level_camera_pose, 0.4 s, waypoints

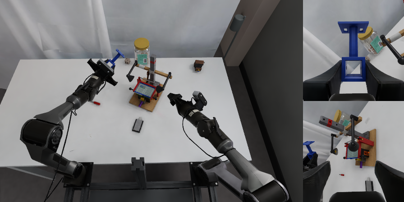R 115 722 419, -43 46 77, 55 81 -18, 77. L -200 700 611, 29 26 92, 70 60 -38, 36. Camera 951, 1 87 50, 100 -1 0
R529680355457546577555581482077 L450675403529526592570560462036

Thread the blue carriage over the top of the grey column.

R527678354453547575541586471078 L458674392541517590566562458000
